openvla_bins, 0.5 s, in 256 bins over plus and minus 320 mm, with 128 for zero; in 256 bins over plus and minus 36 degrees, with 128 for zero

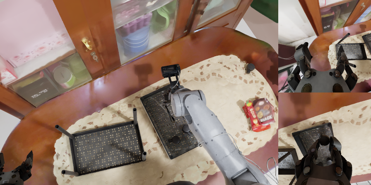R 141 3 1196, -7 -13 99, 98 -19 5, 32. L -377 196 902, -17 -61 77, 98 -19 6, 89. Camera 1222, 0 -30 -96

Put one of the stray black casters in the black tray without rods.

122 133 131 128 128 128 0 128 128 128 128 128 128 191
